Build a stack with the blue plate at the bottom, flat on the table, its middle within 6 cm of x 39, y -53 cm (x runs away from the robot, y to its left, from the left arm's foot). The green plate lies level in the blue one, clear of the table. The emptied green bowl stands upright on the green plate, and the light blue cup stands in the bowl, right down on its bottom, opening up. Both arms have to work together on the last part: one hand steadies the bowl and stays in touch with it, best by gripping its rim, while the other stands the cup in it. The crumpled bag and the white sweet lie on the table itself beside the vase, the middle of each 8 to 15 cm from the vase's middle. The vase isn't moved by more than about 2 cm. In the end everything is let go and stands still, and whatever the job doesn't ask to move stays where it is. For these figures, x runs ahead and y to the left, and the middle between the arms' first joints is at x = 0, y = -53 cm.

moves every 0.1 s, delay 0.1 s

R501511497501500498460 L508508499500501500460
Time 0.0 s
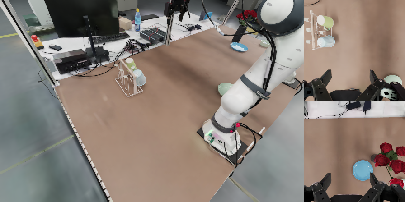C548 R733565648493599513578497562089e803525542 L540576467504600499581497559088e605522370

R502521495502500495460 L517516498500501499460
R506545489506501488460 L536534495501504498460
R509564482509502482460 L553548492502506497460
R511579473512502478461 L567558488503508495465
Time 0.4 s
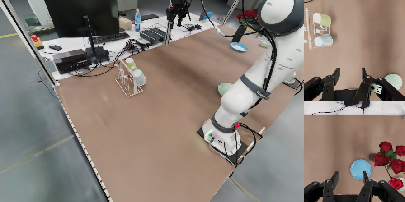C548 R734576648503599516578487561048e803525541 L545584468506600498582496557046e607522368

R514586466513501476472 L575562483504509494474
R518587463513500477481 L577562479505511493490
R520585463513500478495 L576561478506513492500
R522584466511500482500 L575560478507515491500
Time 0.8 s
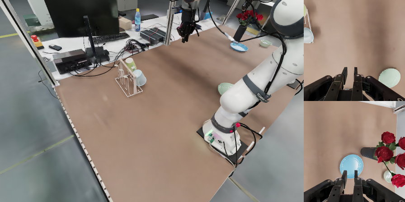C548 R736604640529592527572460557020e802524539 L567604465514599498587488549020e612521361

R521582468510500484500 L574559479507517490500
R519583472508499489500 L574559480507518489500
R517584475507499491500 L574558481507519488500
R515586477505499495500 L574557482508519487500
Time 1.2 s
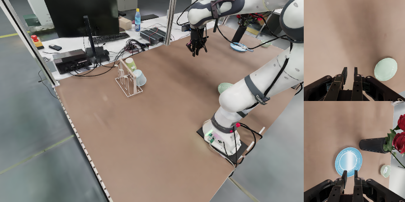C548 R742631630542584533565446554020e799525539 L589623461526596499591475532020e616521356

R514588477504499497500 L574557483508519486500
R512583480503499499500 L573556483508520486500
R512578482 L572557484507520486500
R509560489 L571560487507519486500
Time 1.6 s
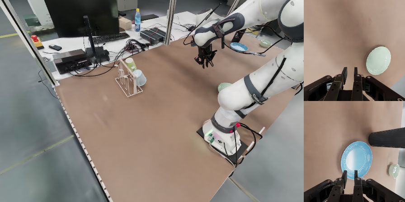C548 R746658622544583534563444553020e793527543 L611641456541591499591459512020e615521357

R507543495 L570562489506518486500
R504522501 L564561491504515489500
R502508504 L559559492503512492500
R501500505503500501500 L544547495502507496500
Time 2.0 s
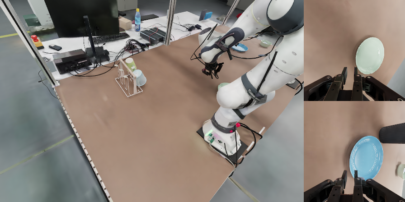C548 R748669620545583534563444554020e788530546 L632659452553585495585447496020e614522367

R500497505503500501500 L532536498502504498500
R500497505503500501500 L518520500
R500497505 L508508502
R500497504 L504501503
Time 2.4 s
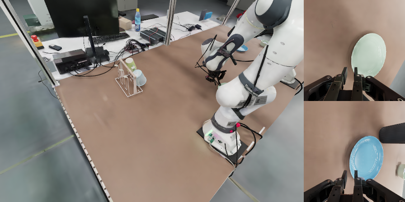C548 R748669621545582535563443553020e788530546 L639668450554584493584446493020e613523376

R501498502 L503498504
R501498500 L503497504
R500498499 L503497503
R500498498 L503498503
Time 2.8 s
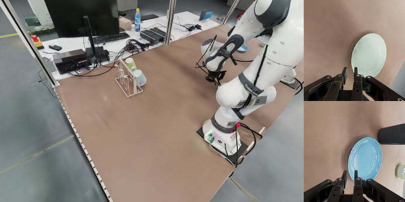C548 R748669622544582536563443552020e788530546 L639668451554584494584446493020e613523376

R500498498 L502498502
R501498498 L501498501
R501498499 L500498500
R502498499 L500498500
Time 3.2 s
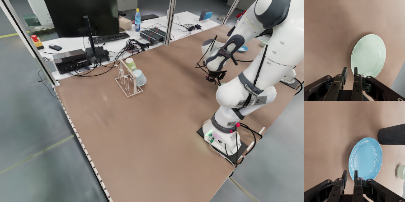C548 R747669621544582536563443552020e788530546 L640668451554584495584446492020e613523376

R502499499 L499498499
R502499499 L499498499
R501499499 L499498499
hold
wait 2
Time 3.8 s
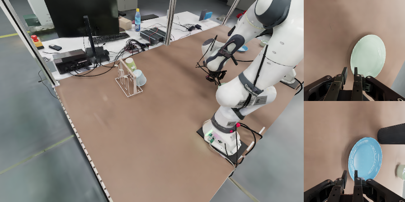C548 R748668621544582536564443552020e788530546 L640668451554584495584446491020e614523376

L500500498
L500500498
L500501498
L500501498
L500500498
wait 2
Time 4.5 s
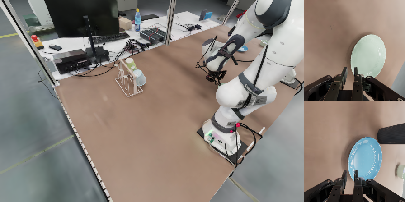C548 R748668621544582536564443552020e788530546 L640668451554584495584446492020e614523376

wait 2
R502510501 L505510499
R503520503 L509520499
R508533508 L515534498
R512545513 L519547499
R513547515 L520550500
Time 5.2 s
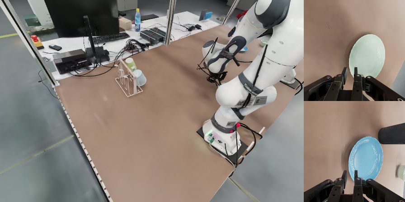C548 R750672622544582537563443552020e787531548 L643671450555584497583445492020e614524379

R513544515 L519549500498502502500
R509536514 L517540504
R506528514 L515532507
R501519513 L511523509
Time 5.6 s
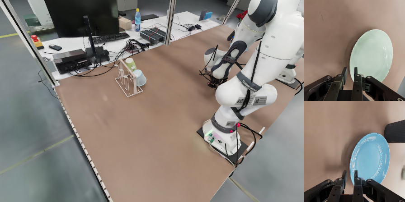C548 R755682624544582536563443553020e783534552 L647682448553584495584446492020e615527388

R498513512 L507516509
R496510511 L505512508
R496509510 L504510508
R496509510 L504510507
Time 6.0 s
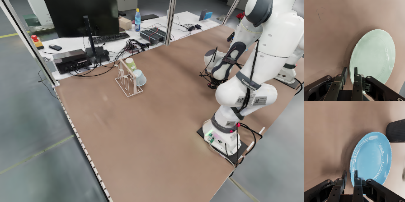C548 R755683624544582536563443553020e782535553 L648683448554584495584446492020e615528391

R497509509 L504510507
R498508506500500499480 L503510505499500500480
R498505503500500499480 L502508504499500500480
R498502500500500500481 L500505503499500499481
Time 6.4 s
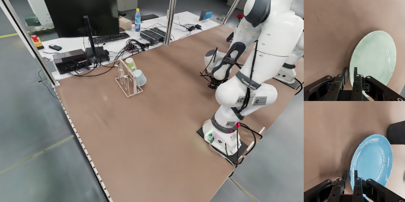C548 R754686627545582536563442552007e780537555 L649685450553585495584447492005e615529393

R499499499500500500494 L499502502500500499495
R500499497500500500494 L498502499500500500495
R500499497500500500495 L498502498500500500495
R500499497 L498502498
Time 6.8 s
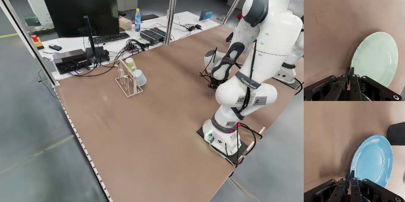C548 R754686627545582537563442552006e780537555 L650685451554584495584446492005e615530394

R500499497 L498502498
R500499497 L498502498
R500499497 L498502498
R501499497 L498502498
R501499498 L498502498
R501499498 L498502498
R501499498 L498502498
R501499498 L498502498
R501499498 L498502498
R501499498 L498502498
R501499498 L498502498
R502499498 L498502498
R502499498 L498502498
R502499498 L498502498
R502499498 L498502498
R502499498 L498502498
R502499498 L498502498
R501499499 L498502498
L498502498
L498502498
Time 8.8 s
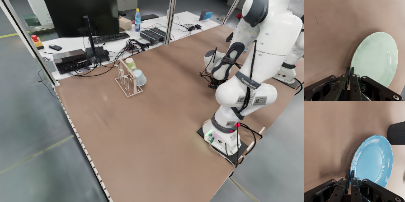C548 R754686626545582537563442552006e780537555 L650685451554584495584446492005e615530394

L498502498
L498502498
L498502498
R500490501 L498502498
R500481501 L498502498
R494475494500498500495 L498502498
R489472486499496500495 L498502498
R474474465499490499495 L498502498
